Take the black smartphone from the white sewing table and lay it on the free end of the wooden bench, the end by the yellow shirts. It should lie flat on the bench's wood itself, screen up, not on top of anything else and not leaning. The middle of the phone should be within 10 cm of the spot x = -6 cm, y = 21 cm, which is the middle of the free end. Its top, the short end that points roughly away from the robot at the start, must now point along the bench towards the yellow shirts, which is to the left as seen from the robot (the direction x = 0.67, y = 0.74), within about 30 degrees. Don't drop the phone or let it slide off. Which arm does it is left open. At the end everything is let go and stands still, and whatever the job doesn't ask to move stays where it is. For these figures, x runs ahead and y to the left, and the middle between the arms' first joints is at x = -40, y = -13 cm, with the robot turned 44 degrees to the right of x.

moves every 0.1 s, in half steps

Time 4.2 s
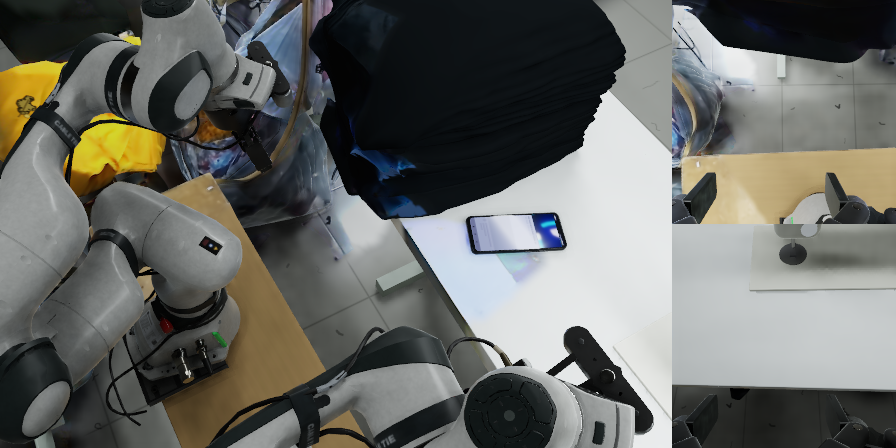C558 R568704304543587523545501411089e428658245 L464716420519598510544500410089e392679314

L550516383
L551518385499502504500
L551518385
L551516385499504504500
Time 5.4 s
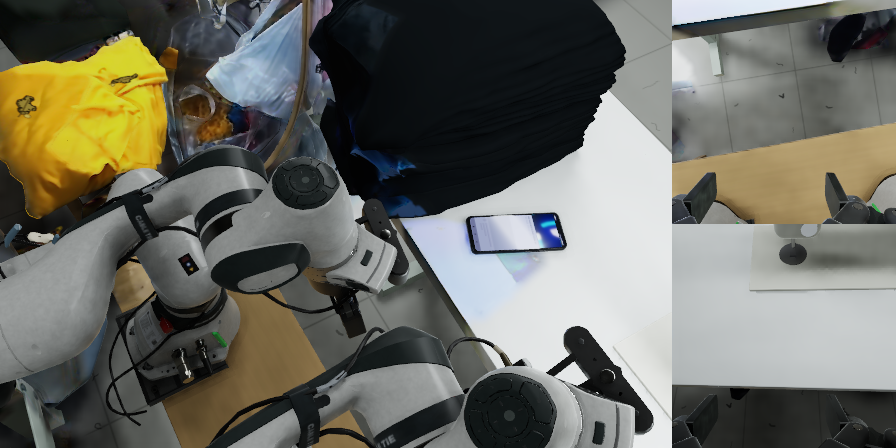C558 R568704304543587523545501411089e428658245 L503724353513599507530503405089e381677324

L623502464499512512500
L630500485497514515500
L630498510497514518500
L626500522497514518500
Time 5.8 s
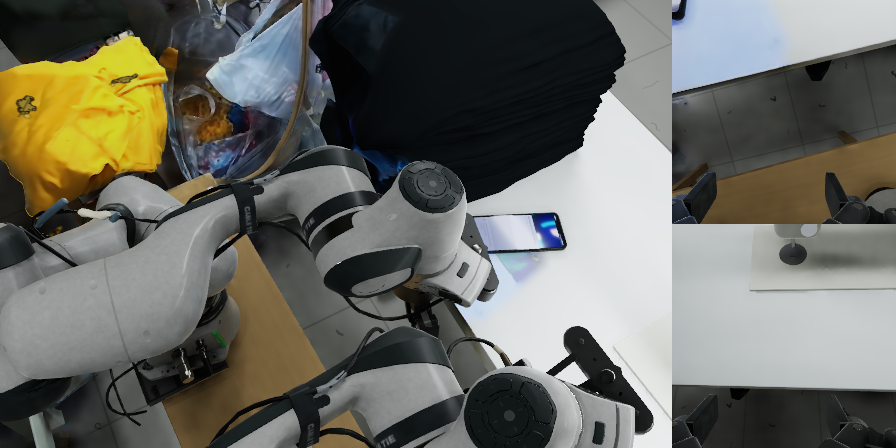C558 R568704304543587523545501411089e428658245 L528724352503600504521503402089e410656322

L620502542497512518500e662410552
L618506551496510517500e659422572
L612506563496510517500
L607508570497510518500
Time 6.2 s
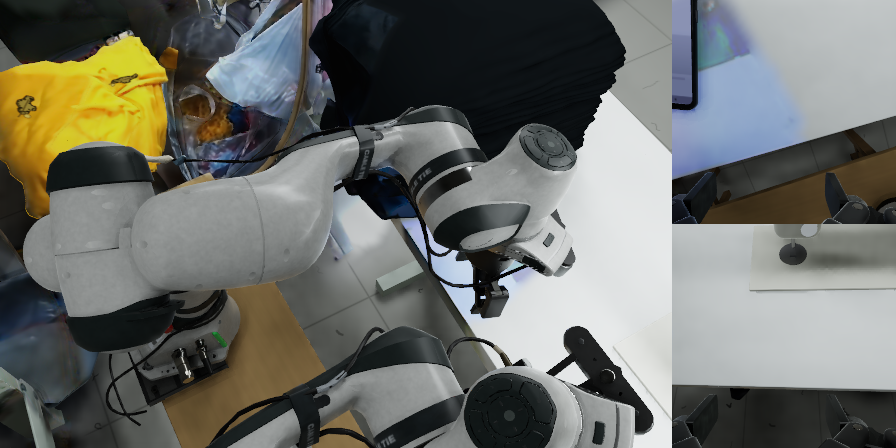C558 R568704304543587523545501411089e428658245 L551725364491600501513502401089e440642335

L595512571499508516500
L559508541498506510500
L552508541499506509500
L537506524500504507500
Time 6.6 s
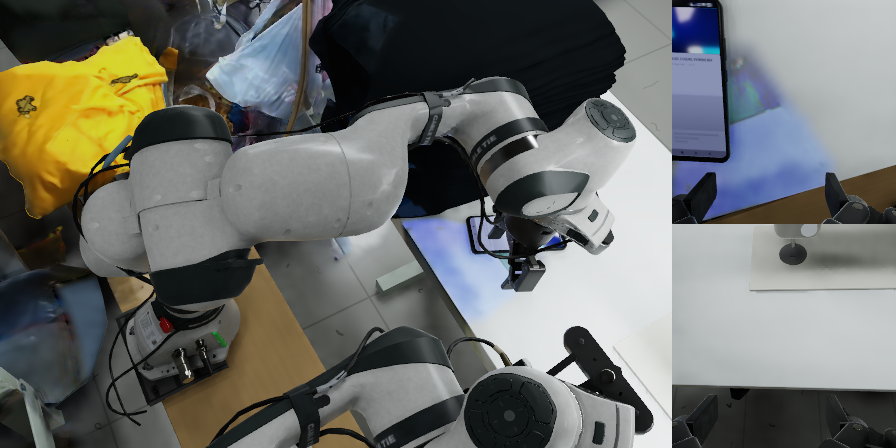C558 R568704304543587523545501411089e428658245 L564727374484599500509502400089e460641346

L554510555499502512500
L561510567496506512500
L567514568498506513500
L558514557498504510500
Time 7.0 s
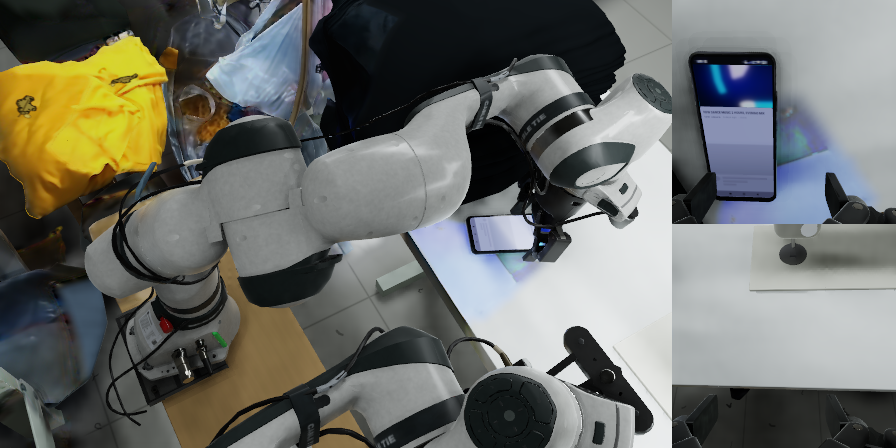C558 R568704304543587523545501411089e428658245 L575730388476597500506501400089e479651350

L541504536498504506500
L531502529498502506500
L518504520
L514504512
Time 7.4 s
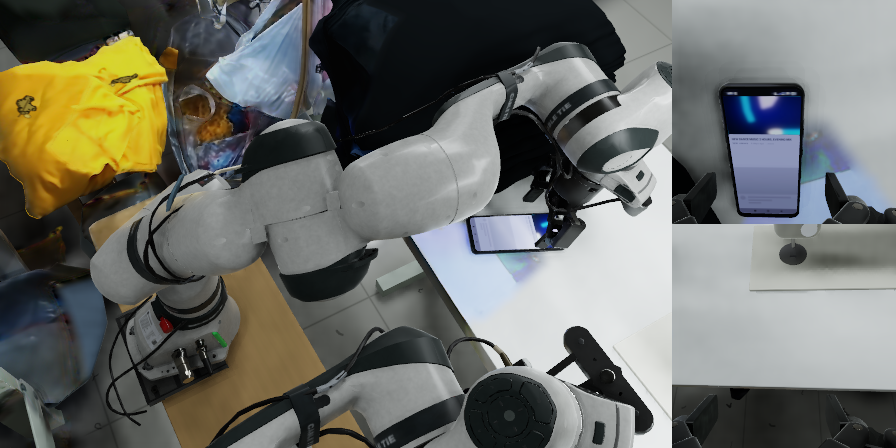C558 R568704304543587523545501411089e428658245 L581731394472596499505501400089e488657354

L506500502
hold
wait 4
L500506503
L501512506
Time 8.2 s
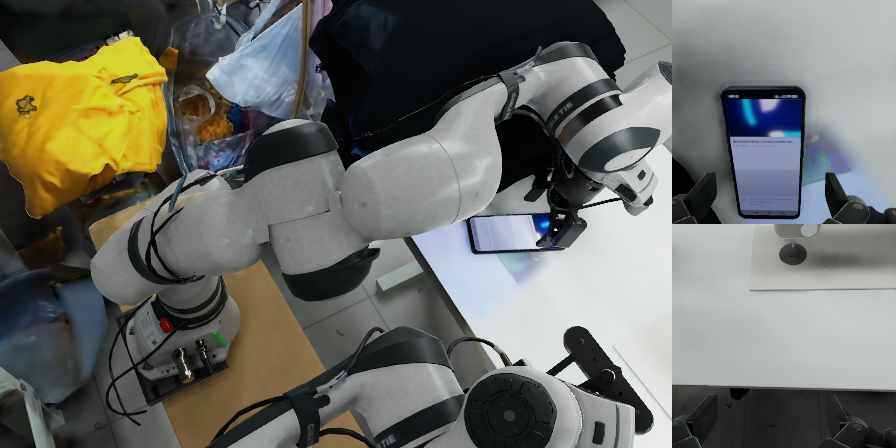C558 R568704304543587523545501411089e428658245 L581732395472596499504500400089e489658355

L501512506
L501512506
L499510504
L499510504
